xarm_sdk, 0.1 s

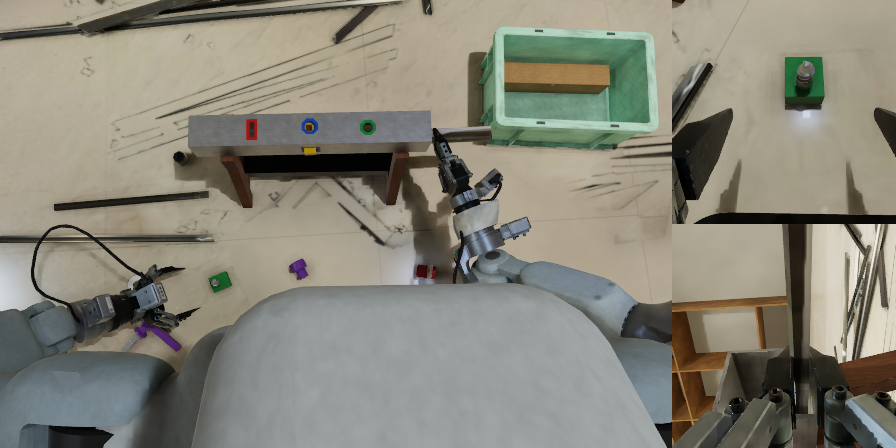R 429 -169 229, 94 35 0, -1 0 -100, 10. L 150 335 63, 27 -65 -71, -92 -38 0, 89. Camera 101 26 1196, 16 0 -99, -2 -100 0
right.set_servo_cartesian([429.0, -169.5, 228.8, -90.3, 0.3, -69.7])
right.set_gripper_position(82)
left.set_servo_cartesian([150.1, 335.0, 62.7, -179.7, -44.5, -67.8])
left.set_gripper_position(746)

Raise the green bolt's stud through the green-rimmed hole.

right.set_servo_cartesian([428.4, -171.9, 229.2, -90.3, 0.4, -69.8])
right.set_gripper_position(0)
left.set_servo_cartesian([150.2, 335.0, 62.7, -179.7, -44.5, -67.9])
left.set_gripper_position(724)
